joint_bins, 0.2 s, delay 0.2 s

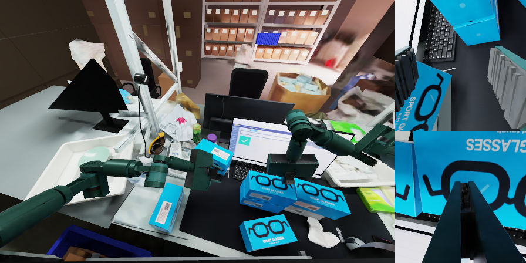R joints -44 49 43 -120 66 126 -91, 327 -384 235, -5 -23 -97, 21 95 -23, 0. L joints 33 86 -12 -95 -37 56 8, 357 -95 237, 17 -72 -67, -88 19 -43, 51. Torso joints 14. Base. Camera 56 1 810, 72 0 -70, -1 -100 0

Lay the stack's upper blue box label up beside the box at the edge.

128 128 128 128 128 128 128 0 128 128 128 128 128 128 128 159 128 126 120 128
